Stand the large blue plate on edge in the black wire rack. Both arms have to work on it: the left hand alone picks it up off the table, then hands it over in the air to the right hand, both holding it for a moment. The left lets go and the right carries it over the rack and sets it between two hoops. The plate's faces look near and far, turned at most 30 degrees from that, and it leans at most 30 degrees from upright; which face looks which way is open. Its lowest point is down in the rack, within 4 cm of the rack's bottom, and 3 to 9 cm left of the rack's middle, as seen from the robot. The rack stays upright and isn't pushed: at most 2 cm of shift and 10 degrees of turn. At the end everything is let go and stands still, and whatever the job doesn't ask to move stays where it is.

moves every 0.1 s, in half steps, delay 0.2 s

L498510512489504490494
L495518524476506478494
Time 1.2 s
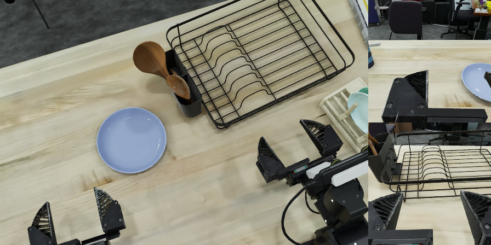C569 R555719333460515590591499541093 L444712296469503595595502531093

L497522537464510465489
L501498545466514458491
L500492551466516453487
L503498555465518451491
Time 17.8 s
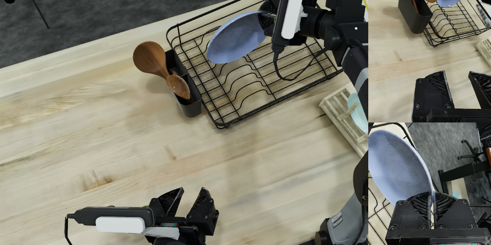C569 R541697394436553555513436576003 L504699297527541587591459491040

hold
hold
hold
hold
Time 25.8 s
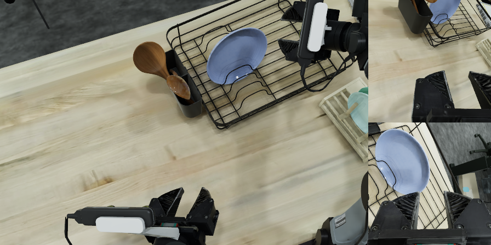C569 R553699384437559550508442581039 L504699297527541587591459491040

hold
hold
hold
hold
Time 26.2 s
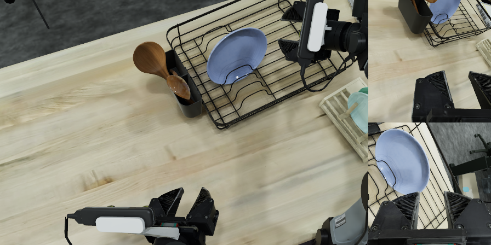C569 R553699384437559550508442581039 L504699297527541587591459491040

done
